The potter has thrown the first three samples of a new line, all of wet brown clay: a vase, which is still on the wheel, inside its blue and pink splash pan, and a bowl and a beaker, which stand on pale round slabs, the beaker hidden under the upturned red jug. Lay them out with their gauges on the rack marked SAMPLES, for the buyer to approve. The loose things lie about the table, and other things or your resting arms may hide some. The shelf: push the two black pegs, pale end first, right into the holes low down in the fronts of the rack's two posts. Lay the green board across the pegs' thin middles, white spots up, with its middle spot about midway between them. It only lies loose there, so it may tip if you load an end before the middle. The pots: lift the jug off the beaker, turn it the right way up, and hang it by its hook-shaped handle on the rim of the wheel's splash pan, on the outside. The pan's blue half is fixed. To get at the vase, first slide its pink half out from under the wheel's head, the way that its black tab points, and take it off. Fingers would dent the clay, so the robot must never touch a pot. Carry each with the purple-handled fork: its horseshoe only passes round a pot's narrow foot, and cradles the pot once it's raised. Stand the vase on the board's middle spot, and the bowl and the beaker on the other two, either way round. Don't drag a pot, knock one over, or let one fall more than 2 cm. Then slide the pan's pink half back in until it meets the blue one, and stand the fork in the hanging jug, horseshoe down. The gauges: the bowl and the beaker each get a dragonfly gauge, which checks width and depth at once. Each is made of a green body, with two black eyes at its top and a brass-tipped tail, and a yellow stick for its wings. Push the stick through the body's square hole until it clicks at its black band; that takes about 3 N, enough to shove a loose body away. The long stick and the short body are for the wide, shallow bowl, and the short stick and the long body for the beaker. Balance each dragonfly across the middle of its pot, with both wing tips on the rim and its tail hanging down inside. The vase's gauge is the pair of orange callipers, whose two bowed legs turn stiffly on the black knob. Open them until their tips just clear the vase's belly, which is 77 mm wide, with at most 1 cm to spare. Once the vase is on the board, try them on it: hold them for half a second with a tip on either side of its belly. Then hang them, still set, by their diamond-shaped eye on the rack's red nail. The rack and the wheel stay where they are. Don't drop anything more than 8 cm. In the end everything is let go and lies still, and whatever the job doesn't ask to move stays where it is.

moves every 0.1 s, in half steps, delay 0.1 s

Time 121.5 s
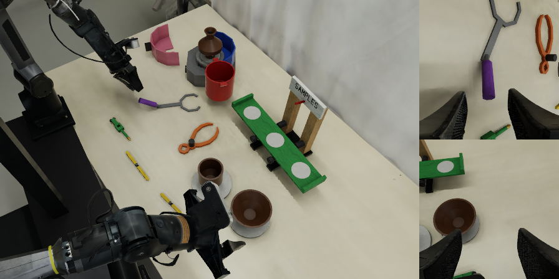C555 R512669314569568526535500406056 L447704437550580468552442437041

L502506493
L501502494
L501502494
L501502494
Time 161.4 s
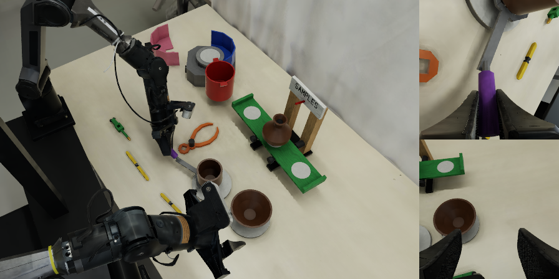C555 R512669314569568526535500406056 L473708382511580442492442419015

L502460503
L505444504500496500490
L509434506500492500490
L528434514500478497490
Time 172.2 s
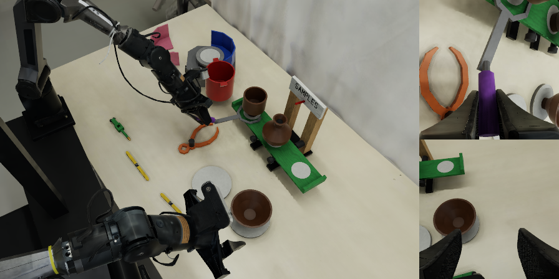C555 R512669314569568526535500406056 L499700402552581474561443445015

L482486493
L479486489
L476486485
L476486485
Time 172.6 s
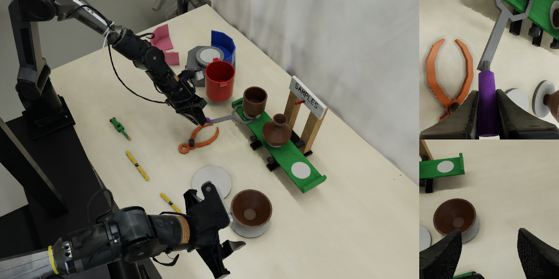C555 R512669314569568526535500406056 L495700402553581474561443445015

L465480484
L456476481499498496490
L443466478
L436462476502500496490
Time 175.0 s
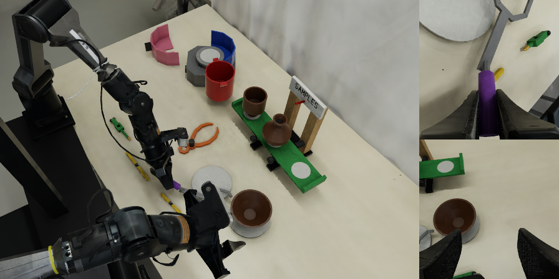C555 R512669314569568526535500406056 L476709357527581448517443420015

L520500487
L520498487
L522498489
L522498489
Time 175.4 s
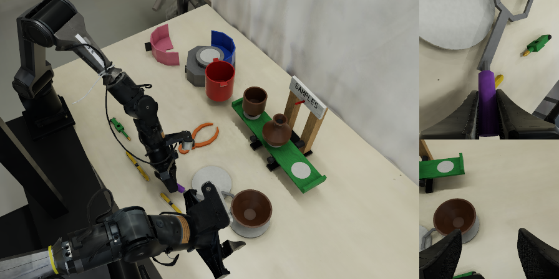C555 R512669314569568526535500406056 L478710356527581448516442420015

L518498491
L511496492
L508494494
L505492494
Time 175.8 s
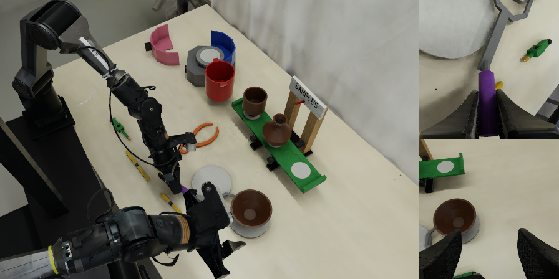C555 R512669314569568526535500406056 L480711355527581447516442420015

L505492494
L505492494
L505492494
L505492494
L504494495
L502496496
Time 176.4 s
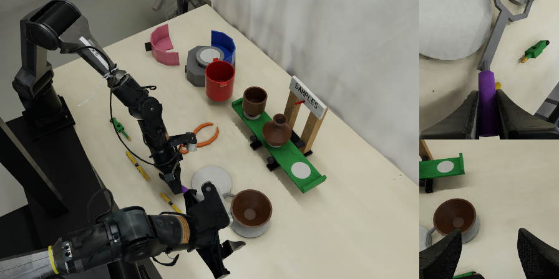C555 R512669314569568526535500406056 L481710355528580447516442420015

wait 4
L503504498502500499490
L508508494
L506506495
L508508494
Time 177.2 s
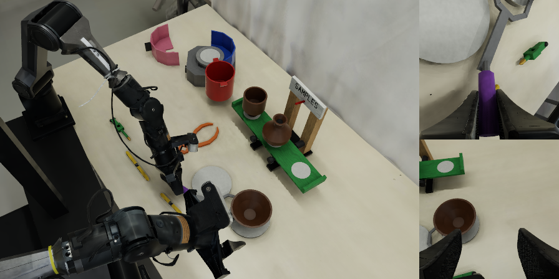C555 R512669314569568526535500406056 L482711354528580447516441420015

L510508493
L508506494
L504504495
L502502496
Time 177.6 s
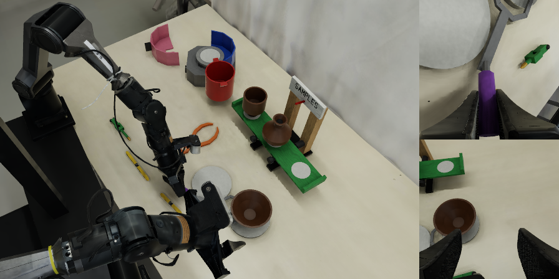C555 R512669314569568526535500406056 L483712354528580447516441421015

hold
hold
hold
hold
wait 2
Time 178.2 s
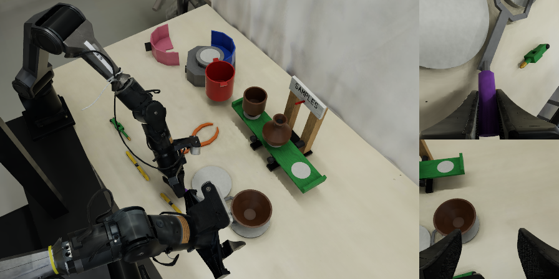C555 R512669314569568526535500406056 L483712353528580447516441420015

hold
hold
hold
hold
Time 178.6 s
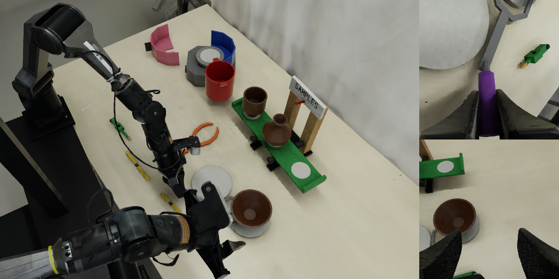C555 R512669314569568526535500406056 L483712353528580447516442420015

hold
L510498497502502499490
L524496495
L532496493
L534500495
L531502494500498503490
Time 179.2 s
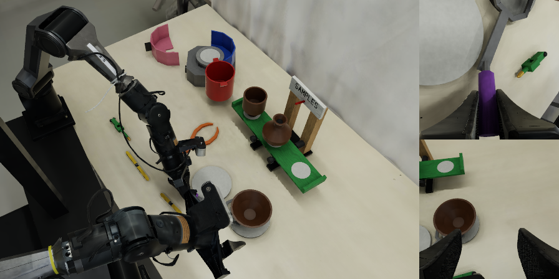C555 R512669314569568526535500406056 L487711352529580448514443419015

L526504495
L519504498
L514502499
L514500499
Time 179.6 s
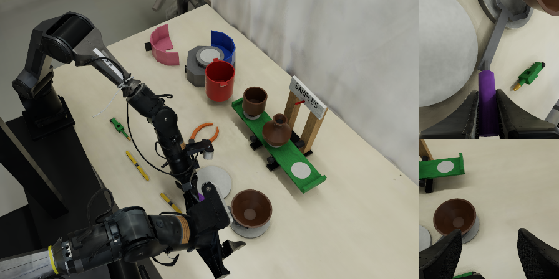C555 R512669314569568526535500406056 L492712350529580448514443419015

L514498499
L513492500
L510486503
L505488504
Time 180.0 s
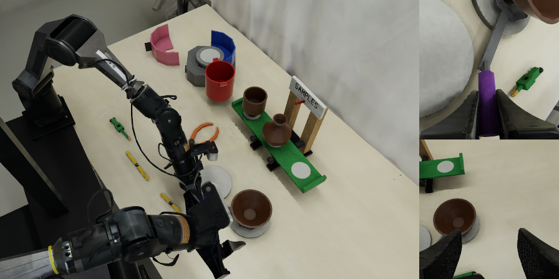C555 R512669314569568526535500406056 L494712349529580448514443419015

L504494505
L501496504
L501496504
L501498504
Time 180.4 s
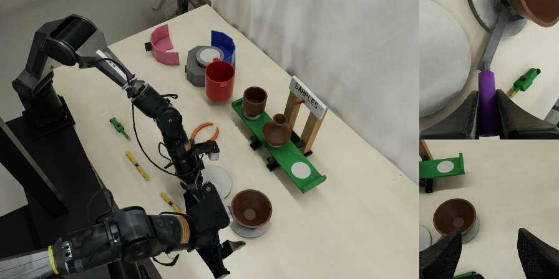C555 R512669314569568526535500406056 L494711349529581448515443419015

L501498504
L501498504
L499498506
L499498506
L501498504
L501498504
L501498504
L501498504
L500498503
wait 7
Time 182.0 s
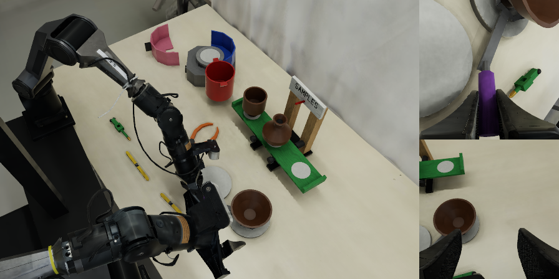C555 R512669314569568526535500406056 L494711350528581448515443419015

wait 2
L496486495499498498490
L494474489498500497490
L494470489
L491472492
L488474491
L488470491
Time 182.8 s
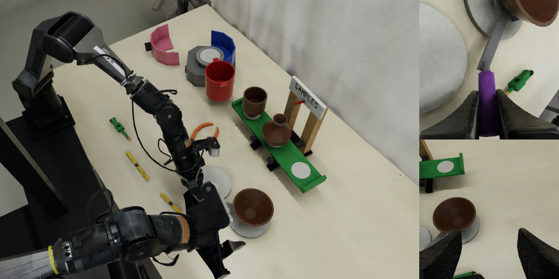C555 R512669314569568526535500406056 L495708349529580447516442420015

L491456492
L492442493
L516430501498494497490
L539418508496488495490
